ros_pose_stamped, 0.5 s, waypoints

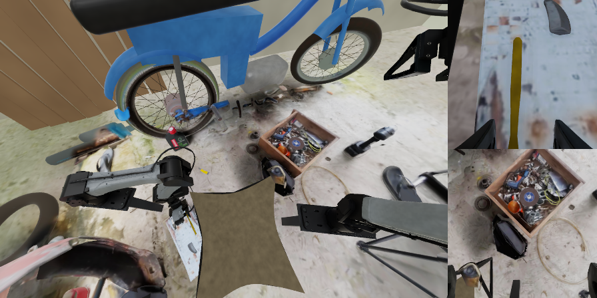R 272 -450 751, 48 -1 -88, -3 -100 0, 98. L -39 181 107, -56 -44 -70, -64 77 3, 44. Camera -43 -76 937, 49 9 -87, 10 -99 -5
right_pose: {position: {x: 0.2722, y: -0.4497, z: 0.7507}, orientation: {x: 0.968, y: -0.013, z: 0.249, w: 0.002}}
right_gripper: {position: 0.0982}
left_pose: {position: {x: -0.0390, y: 0.1808, z: 0.1067}, orientation: {x: 0.318, y: -0.865, z: 0.118, w: 0.369}}
left_gripper: {position: 0.0436}

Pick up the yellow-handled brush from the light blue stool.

right_pose: {position: {x: 0.2723, y: -0.4497, z: 0.7510}, orientation: {x: 0.968, y: -0.013, z: 0.250, w: 0.002}}
left_pose: {position: {x: -0.0360, y: 0.1752, z: 0.0823}, orientation: {x: 0.306, y: -0.869, z: 0.121, w: 0.369}}
left_gripper: {position: 0.0368}
